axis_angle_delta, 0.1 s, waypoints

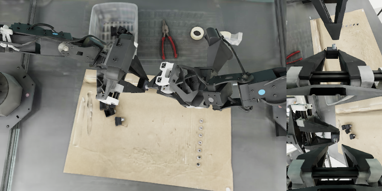R -10 -22 229, 20 75 -64, -16 -62 -77, 27. L 5 16 195, -19 -73 -66, -97 25 0, 25. Camera -168 -18 788, 24 5 -97, 4 -100 -4

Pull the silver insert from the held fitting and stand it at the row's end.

right position: 0.3 0.7 -0.8; rotation: -0.99 -0.11 -0.05 0.7; gripper: 2.8
left position: 0.0 -0.1 0.2; rotation: -0.45 -0.76 -0.46 0.4; gripper: 0.0
